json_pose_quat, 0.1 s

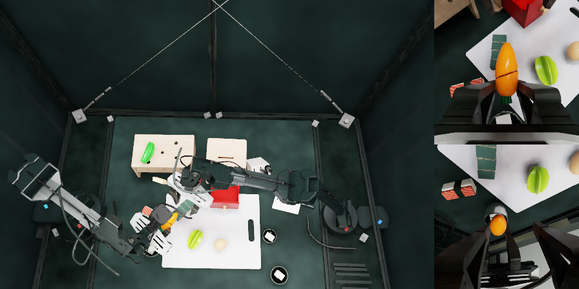R -10 88 178, -29 20 -94, -58 -81 0, 54. L -66 157 123, 43 -37 -82, -67 -75 -2, 26. Camera -293 -18 1300, 41 1 -91, 2 -100 0
{"right": {"position": [-0.010, 0.088, 0.178], "rotation": [0.053, -0.937, 0.300, 0.171], "gripper": 0.054}, "left": {"position": [-0.066, 0.157, 0.123], "rotation": [0.099, 0.891, -0.343, 0.280], "gripper": 0.026}}

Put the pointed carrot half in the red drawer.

{"right": {"position": [-0.017, 0.104, 0.185], "rotation": [0.079, -0.918, 0.322, 0.216], "gripper": 0.055}, "left": {"gripper": 0.013}}
